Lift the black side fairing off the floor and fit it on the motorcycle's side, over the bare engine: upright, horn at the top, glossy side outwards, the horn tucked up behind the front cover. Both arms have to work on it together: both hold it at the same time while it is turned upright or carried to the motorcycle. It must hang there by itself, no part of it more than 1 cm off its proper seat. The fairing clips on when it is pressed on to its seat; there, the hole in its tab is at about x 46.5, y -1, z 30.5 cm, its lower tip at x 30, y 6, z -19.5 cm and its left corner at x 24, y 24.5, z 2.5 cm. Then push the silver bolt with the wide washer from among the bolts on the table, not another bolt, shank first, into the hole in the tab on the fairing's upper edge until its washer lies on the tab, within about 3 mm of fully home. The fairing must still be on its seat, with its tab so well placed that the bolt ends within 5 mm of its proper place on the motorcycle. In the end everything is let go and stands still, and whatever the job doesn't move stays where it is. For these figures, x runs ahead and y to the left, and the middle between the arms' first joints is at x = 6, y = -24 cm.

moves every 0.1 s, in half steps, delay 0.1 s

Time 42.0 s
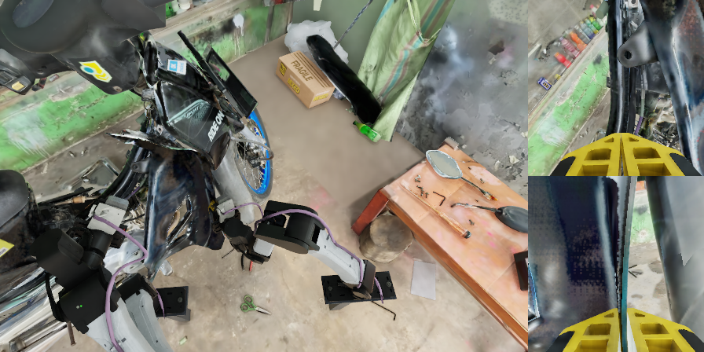C558 R454715358440509580580514558003 L410651327495526596583554489000

R494506513
R495506511
R495506511
R495506511
R495506511
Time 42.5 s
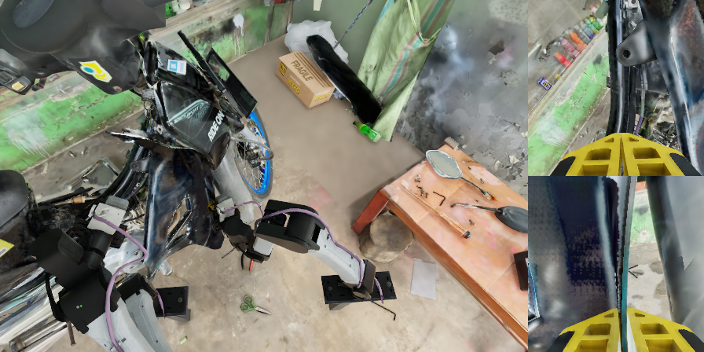C558 R454715359440509580580514558003 L410651327495526596583554489000

R497506512
R497506510
R499504510
R499504510
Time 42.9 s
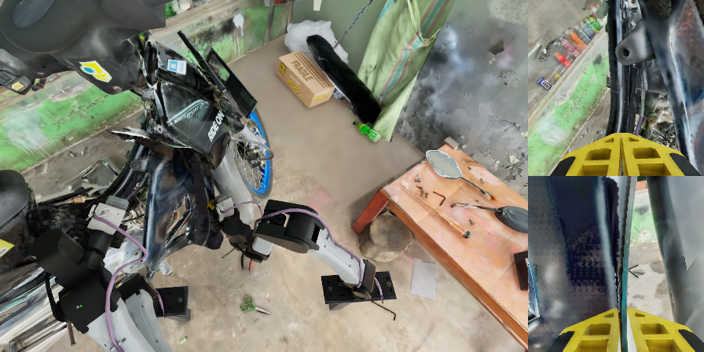C558 R454715359440509580580515558003 L410651327495526596583554489000

R499504508
R499504508
R499502508
R497504508502504504498 L497504508498500498500
R495506509501506508498 L494508515499502494500
R493506509500510514498 L491518529498502486500
R493506509498512518498 L489524539498502480500
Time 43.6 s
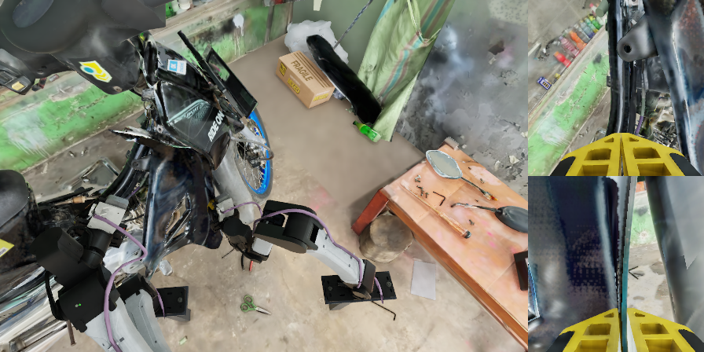C558 R453716359441507581580517557003 L409652328495527596584554489000

R491506507494514517498 L493526545499504476500
R493506507490514519498 L493522545501502476500
R493506505490516517498 L493520545503500476500
R493506505490518517498 L497520544503500476500
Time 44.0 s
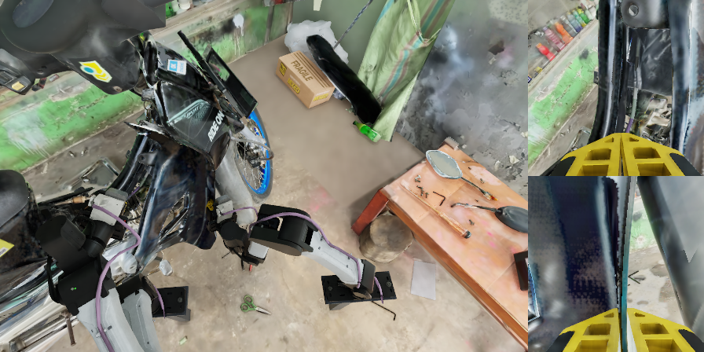C558 R452716358446504584582526552003 L407658335501532595589543485000

R493506505490522515498 L501520542503500476500
R495506505488524513498 L503520543503500474500
R498506504487524507498 L507522543503500474500
R498504504488524503498 L509526541501498474500
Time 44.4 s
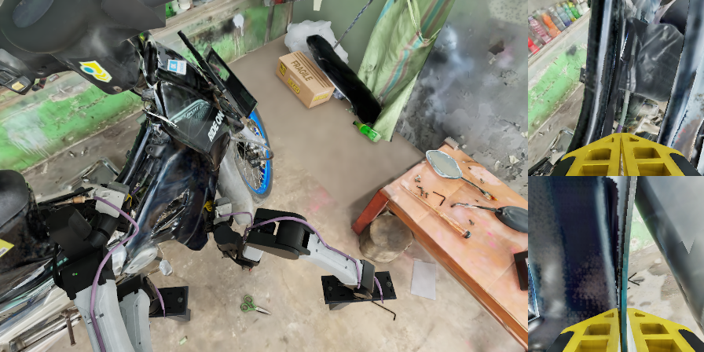C558 R451716358454504589584535542003 L407664341506534594593532483000

R500504504486526500498 L513526540501498476500
R502504504486526496498 L514526538503498476500
R504504504485526492498 L516528538503498474500
R505504505485524488498 L518530536501498474500
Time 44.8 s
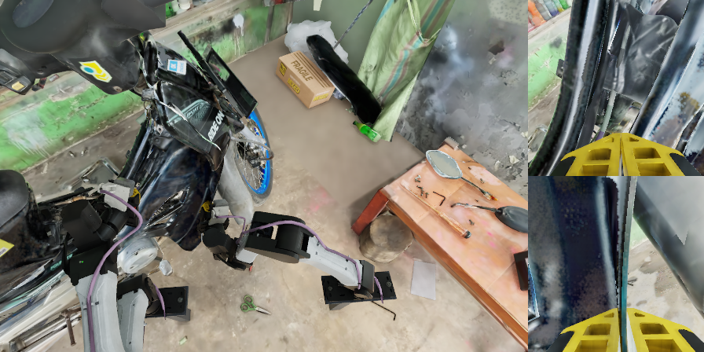C558 R449715357465507593586542529003 L410672347511536593596520481000

R505504505484524484498 L522530535501498474500
R506504503484522484498 L525528531501498474500
R507504505484520482498 L525526527503498476500
R507504505486518482498 L524520523503498478500
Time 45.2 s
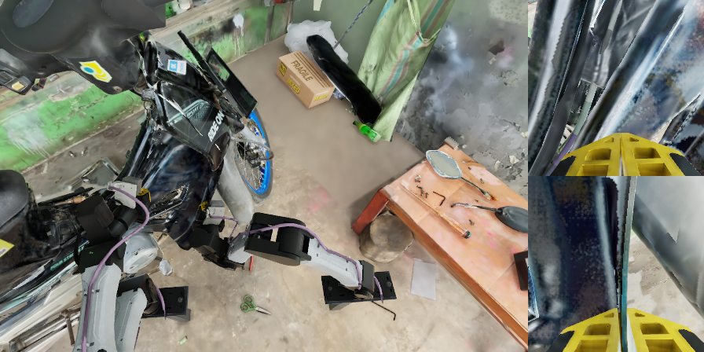C558 R449715357479513597591539515003 L414681352516539591598506480000

R505504505489512489498 L519510530506496485500
R505502505491506493498 L514500538507496491500
R505504507493502493498 L509496541509496495500
R505506509495500493498 L505494541508496497500
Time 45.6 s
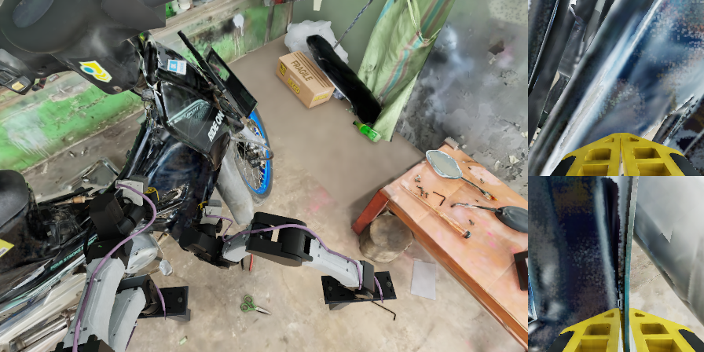C558 R449715357484516597592537509003 L416686356518540590598500480000

R505506511495500495498 L506488533510498497500
R503506512495500495498 L507486529510498497500
R504506515495500495498 L507486525510498499500
R504508517496500496498 L507486527510498499500
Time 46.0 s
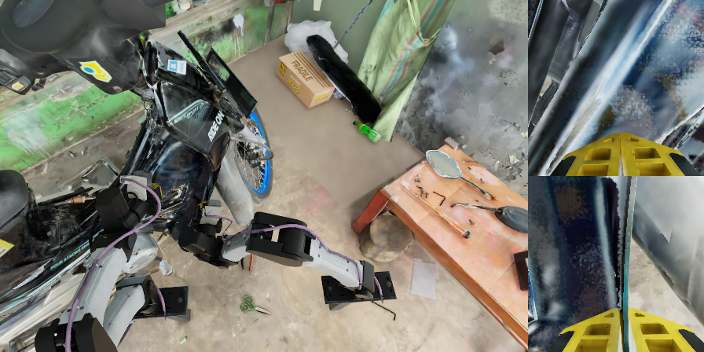C558 R449715357484517597592537509003 L417688360518541589598499480000

R504508519496500496498 L505484527512498499500
R504508519496500496498 L505484529512498499500
R504508519496498496498 L505482527512498499500
R506508519496500496498 L505482525510498499500
